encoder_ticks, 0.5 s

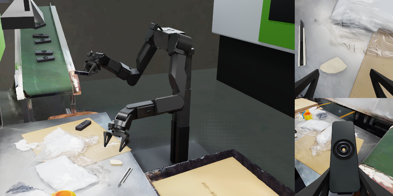R joints -29 11 5 -97 -35 32 66, 638 -105 316, 65 62 -44, 70 -71 4, 44. L joints 20 -28 -8 68 33 38 -44, 610 499 81, 51 44 -74, 67 -74 2, 90. Torso joints 66. Base. Camera 895 1884 860, -30 -89 -34, -95 32 0
1724,2171,2101,947,1646,2407,2794,44,2276,1728,1962,2827,2419,2484,1549,90,66,0,0,2048

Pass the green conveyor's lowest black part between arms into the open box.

1698,2171,2266,1114,1626,2617,2745,0,2176,1613,1936,2961,2524,2183,1548,86,66,0,0,2048
